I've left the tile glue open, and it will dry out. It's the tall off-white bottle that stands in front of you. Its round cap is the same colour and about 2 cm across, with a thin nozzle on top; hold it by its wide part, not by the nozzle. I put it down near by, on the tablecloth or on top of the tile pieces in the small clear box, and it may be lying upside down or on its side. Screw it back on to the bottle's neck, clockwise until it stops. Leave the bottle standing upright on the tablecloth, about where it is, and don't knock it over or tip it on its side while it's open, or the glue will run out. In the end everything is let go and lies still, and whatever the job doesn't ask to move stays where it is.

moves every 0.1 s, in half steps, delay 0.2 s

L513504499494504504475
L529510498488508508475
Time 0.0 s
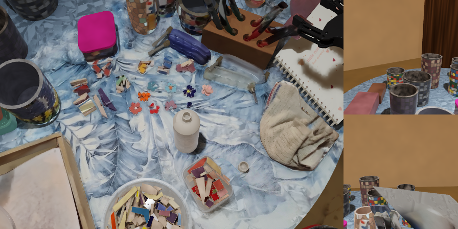C570 R561637349444527578581497559062e596629234 L413641292493529596600498508062e462631185

L561522498476518517484
L583532496467526524500e462484466
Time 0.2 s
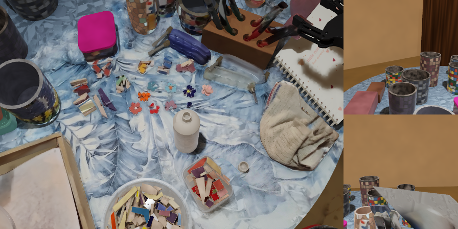C570 R561637349444527578581497559062e596629234 L415641292494531595600500506047e462631185

L608540499459536529500e436480477
L607546495454540536500
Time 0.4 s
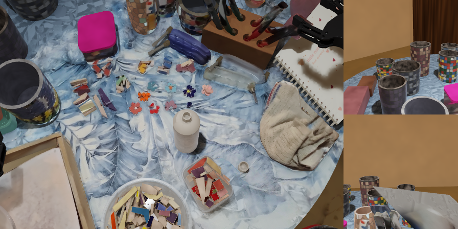C570 R561637349444527578581497559062e596629234 L423644293500539592600506498038e460630183

L617544496457546533500
L624540497461548528500
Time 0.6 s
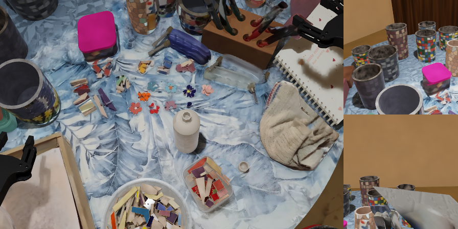C570 R561637349444527578581497559062e596629234 L435649292507554584598514483038e454628182

L624538490467548524500
L626534485470548521500e462484592
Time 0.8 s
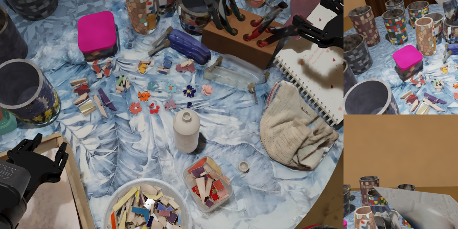C570 R561637349444527578581497559062e596629234 L445652292512564576593519469038e449628186

L625536482472546517500e474482599
L624534484473548515500
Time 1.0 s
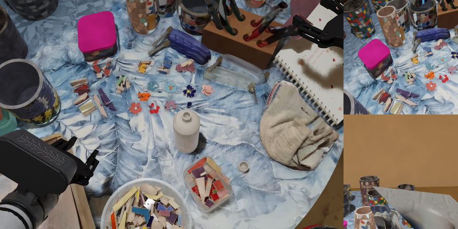C570 R561637349444527578581497559062e596629234 L462658290520576561582521447038e443626198

L625536487474546511500
L633538490476546508500
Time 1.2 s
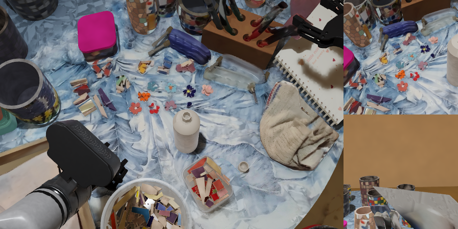C570 R561637349444527578581497559062e596629234 L471661288524582552574519436038e441625205

L634540492481540504500
L636542493485534501500e539480575
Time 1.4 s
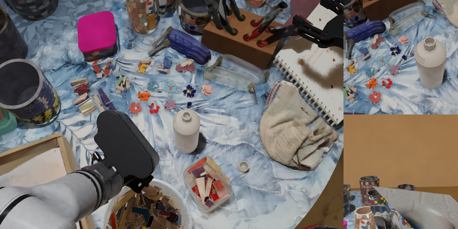C570 R561637349444527578581497559062e596629234 L487667286529589536559513420038e444623218

L625544499487528499500e535474570
L610540509490526498500
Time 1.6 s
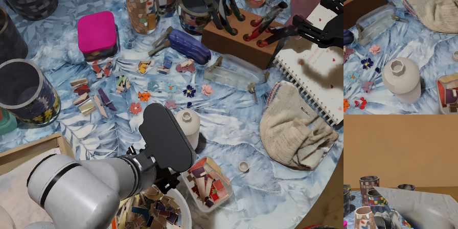C570 R561637349444527578581497559062e596629234 L500672285532591525547508412038e448622226

L591534510492520499500
L579528507494514498500
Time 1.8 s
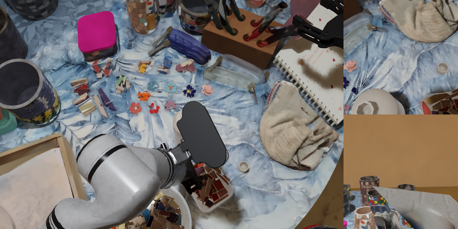C570 R561637349444527578581497559062e596629234 L509675285533592520541505409038e451620232

L554518506496508499500e514474536
L533510504e496470533
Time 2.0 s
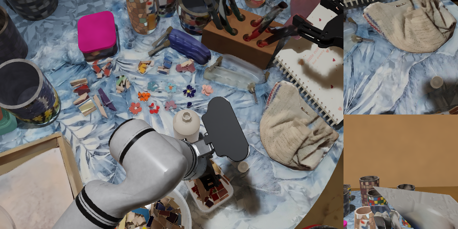C570 R561637349444527578581497559062e596629234 L520680286535593513533501406038e457618238

L507502509
L500500504
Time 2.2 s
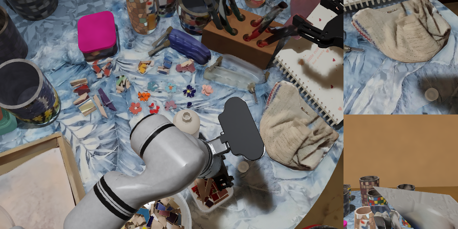C570 R561637349444527578581497559062e596629234 L526682286536593511531499405038e459616240

hold
hold
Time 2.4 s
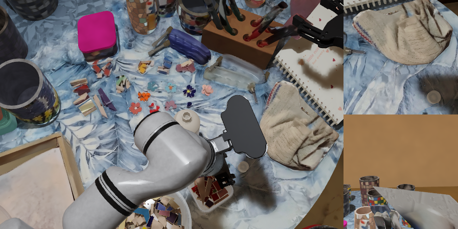C570 R561637349444527578581497559062e596629234 L526682287536593511531500405038e458614242

L507508503
L516514504
L540530507
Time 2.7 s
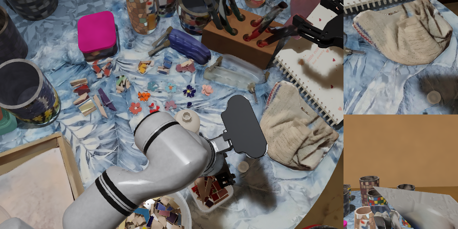C570 R561637349444527578581497559062e596629234 L526682287536593511531500405038e459614242

L558544512e535482525
L555548508e531480525
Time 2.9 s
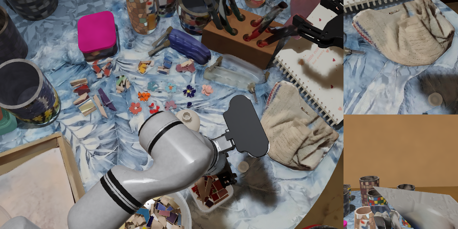C570 R561637349444527578581497559062e596629234 L527684287536593511531500405038e460614242

L538542513
L521534506
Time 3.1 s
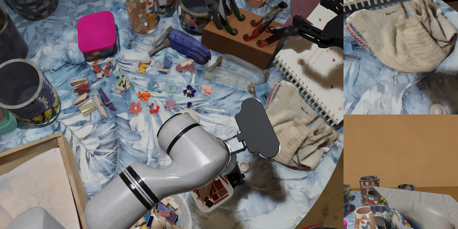C570 R561637349444527578581497559062e596629234 L532689288535593511531499405038e464613244

L519524501
L511514500e502482516
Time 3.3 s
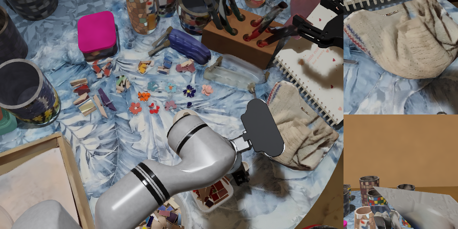C570 R561637349444527578581497559062e596629234 L536694290535593511531500405038e467612246

L508506501e498480516
L500500506
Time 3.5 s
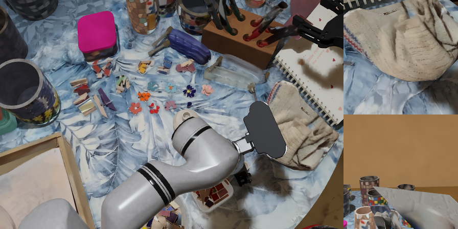C570 R561637349444527578581497559062e596629234 L538697289536593511531499405038e468611246

L499500504
hold
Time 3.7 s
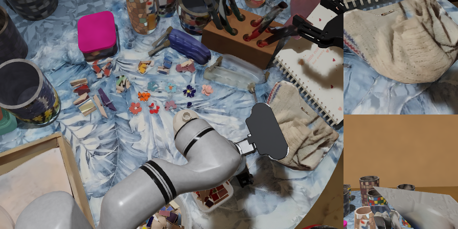C570 R561637349444527578581497559062e596629234 L538697289536593511531499405038e468610248

hold
hold
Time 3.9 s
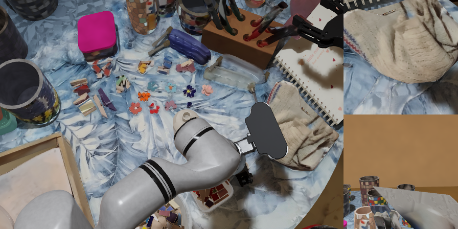C570 R561637349444527578581497559062e596629234 L538697290536593511531500405038e468610248

L500500500500502500461
L500500500500502500461
L499500502500500500474
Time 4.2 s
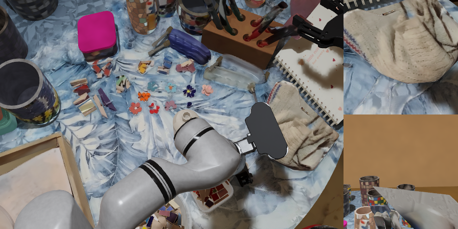C570 R561637349444527578581497559062e596629234 L538697290536593511531500405032e468610248

L499500502500500500479
L500500500500500500479
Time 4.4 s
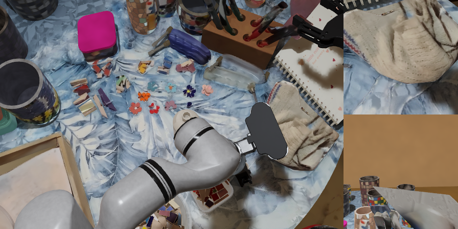C570 R561637349444527578581497559062e596629234 L538697290536593511530500405021e468610248

L500500500500500500479
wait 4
R494498493503494497476 L500492500
R485498488505488493476 L500482500
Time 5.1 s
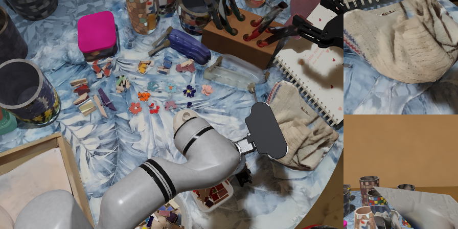C570 R561637349444527578581497559062e596629234 L538697290536593511530500405021e468609248

R472496474511476489485 L499458502
R459494462517466485500e551480503 L497438501e474458528
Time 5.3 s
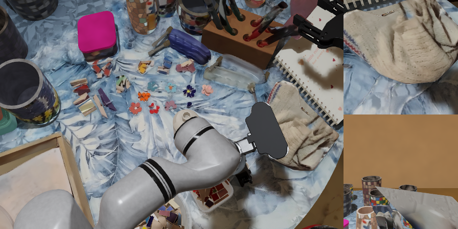C570 R561637349443526578580495560054e597629234 L538697290536593511530500405021e468609248

R446490451524456483500e557478509 L475426497510498485490e409472501
R446490445530450479500 L450420496519494469490
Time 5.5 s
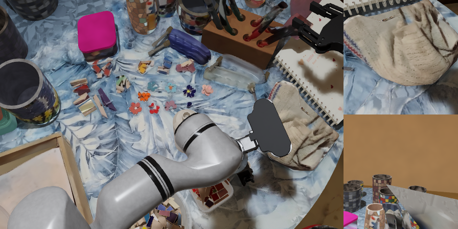C570 R557636346436525572572487568039e600628235 L539691289536593511530499405021e465607249

R437488441533446483500 L420430497522488461490
R430484438536444484500 L417436493520488459490
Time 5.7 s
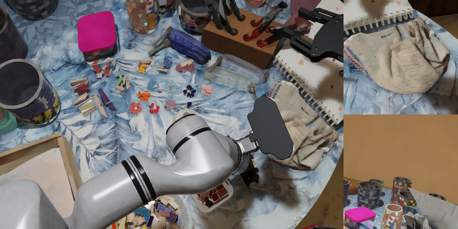C570 R551636340426524563558475577039e605626236 L538682288544589515530501405021e456605248

R430484436539446489500 L417440487519488458490
R430484436540444492500 L419436488519486456490
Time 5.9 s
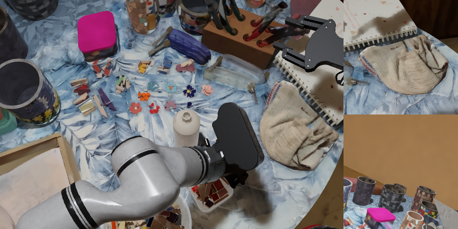C570 R546635336419522554545464582039e607625239 L533676288554582521532504405021e444607242

R430486438542446497500 L422436487518486453490
R430482438543446500500 L422436485516486453490
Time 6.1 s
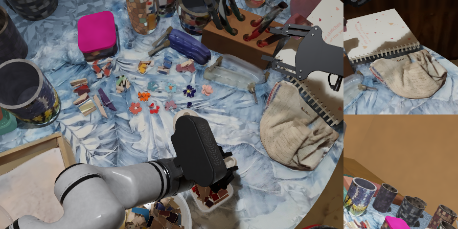C570 R538633327409519536522447582039e608624245 L525667286568567530535507407021e429609225

R430484436543448504500 L423434487513484451490
R430482436546448507500 L431434479511488451490
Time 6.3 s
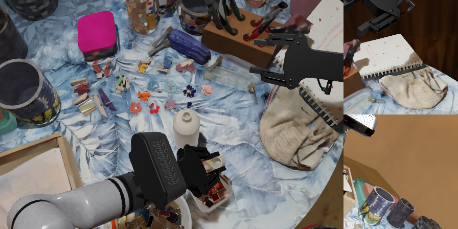C570 R531632321403516521506434575039e607624251 L517660285577552537538510408021e424609211

R431484434544450513500 L439430476514492448490
R430480436545450516500 L442428477516494448490
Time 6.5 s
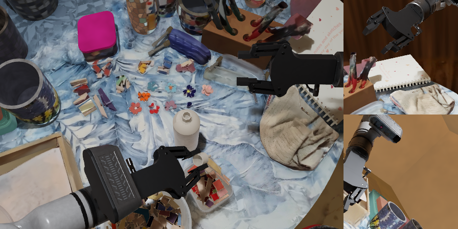C570 R524631315401512505494422563039e605623258 L509653284582537544543510410021e424612198

R432482437544454519500 L442426477516494448490
R433482440543454523500 L442424479520496450490
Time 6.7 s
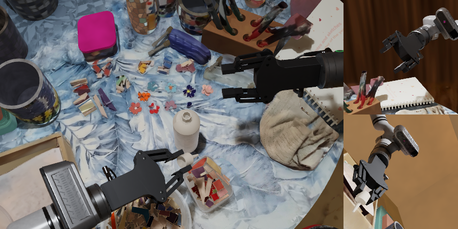C570 R517630308401508489488412547039e601622265 L502646282586520547547508412021e429616191

R440486444536460523500 L445430483518496453490
R447484449532464521500 L452434486517498457490
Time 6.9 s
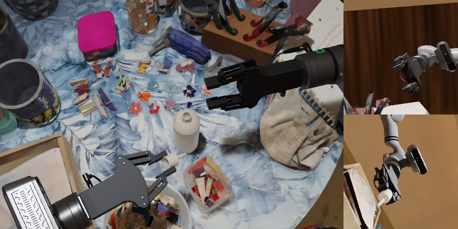C570 R511628302403504474488405529039e596620271 L495639280587501550550505413021e432619189

R458490458525472518500 L462446487515500467490
R464490465518476515500 L469456490512500475490
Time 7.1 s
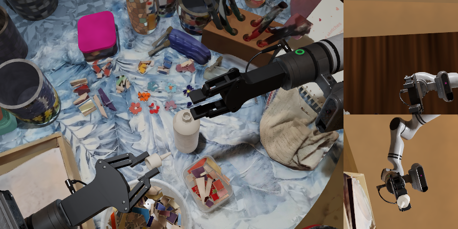C570 R505627297408500462493401515039e590618278 L489632278585485551552502414021e435621191

R477494476511484511500 L481470495508500484490
R484494485508490507500 L488482498504500489490
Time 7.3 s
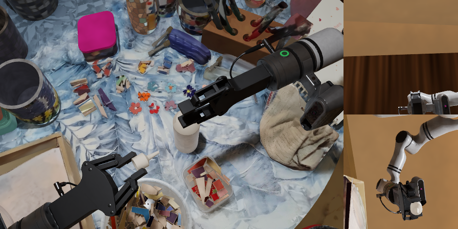C570 R501626293412498453499400506039e585615282 L485627277582473550552501415021e436622194

R494498493503496503500 L496492499502500494490
R497500497 L500496500
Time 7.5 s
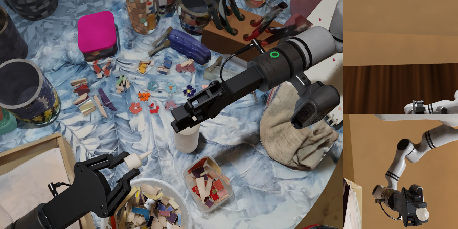C570 R499625291414496449503400503039e581613285 L484625276581468550552500415021e436622195

hold
hold
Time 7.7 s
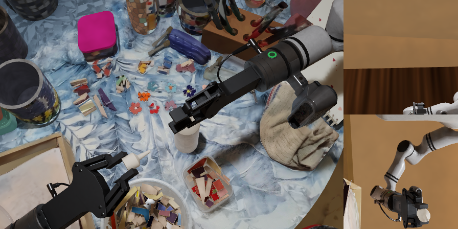C570 R499625291415496448503400502039e581613285 L483624276580467549552500415021e437623196

R494502487
R487502478
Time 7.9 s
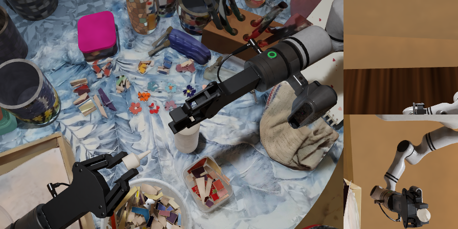C570 R499625291415496448503400502039e581613285 L483624276580467549552500415021e437623196

R471502459
R456502442
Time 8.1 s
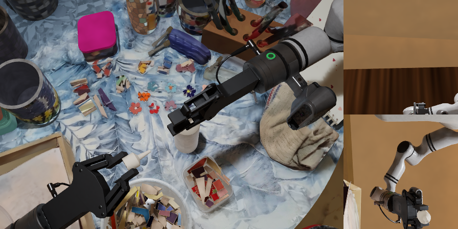C570 R498625289415496448503400502039e581614284 L483624276580466549552500415021e437623196

R450502446
R449500461
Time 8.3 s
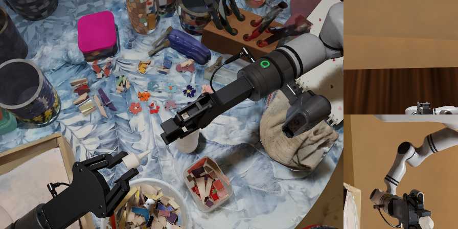C570 R494625285415497448503400501039e581618279 L483624276580466549552500415021e437623196

R462498477
R474498484e501502498
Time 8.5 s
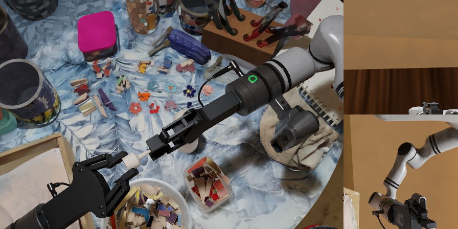C570 R489625280415496448503400502039e579622275 L483624276580466549552500415021e437623196

R485500490e509498504
R493500497
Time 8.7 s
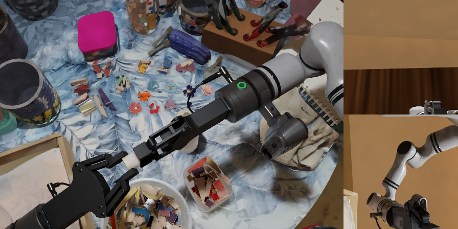C570 R485625277415496448503400502039e578623273 L483624276580466549552500415021e437623196

hold
hold
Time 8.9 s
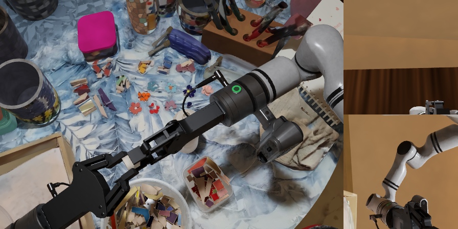C570 R484625276415496448503400502039e579623273 L483624276580466549552500415021e437623196

hold
hold
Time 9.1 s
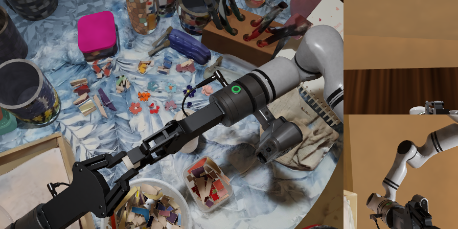C570 R484625276415496448503400502039e579623273 L483624276580466549552500415021e437623196

R500498500499500502461
R500498500499498502461
R500500500500498500474
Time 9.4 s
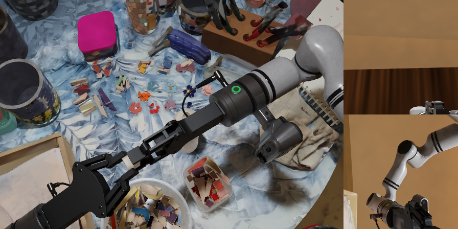C570 R484625276415496448503400502033e579623273 L483624276580466549552500415021e437623196

R500500500500500500480
R500500500500500500480
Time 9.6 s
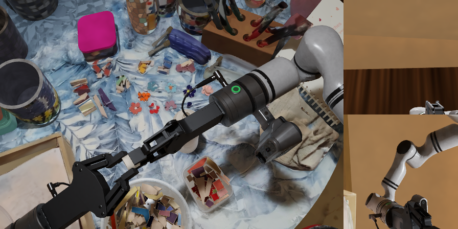C570 R484625276415495448504400502021e579622273 L483624276580466549552500415021e437623196

R500500500500500500480
hold
